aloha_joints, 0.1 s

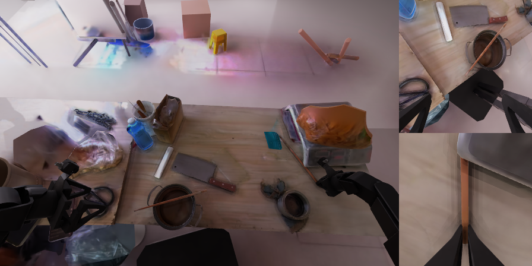R joints -50 96 77 -68 -84 38 48, 368 -667 13, 19 3 -98, 20 -98 1, 6. L joints 99 -56 -75 117 120 19 -75, 475 147 261, 6 -53 -84, -71 -62 34, 92. Torso joints 140. Base. Camera 354 -121 745, 46 -12 -88, -24 -97 1
[1.720, -0.974, -1.317, 2.034, 2.097, 0.336, -1.317, 0.92, -0.870, 1.677, 1.347, -1.189, -1.472, 0.660, 0.841, 0.06, 0.140, 0.000, 0.000, 0.000]

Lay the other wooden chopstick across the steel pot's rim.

[1.720, -0.974, -1.317, 2.034, 2.097, 0.336, -1.317, 0.91, -0.869, 1.714, 1.374, -1.256, -1.492, 0.585, 0.830, 0.00, 0.140, 0.000, 0.000, 0.000]
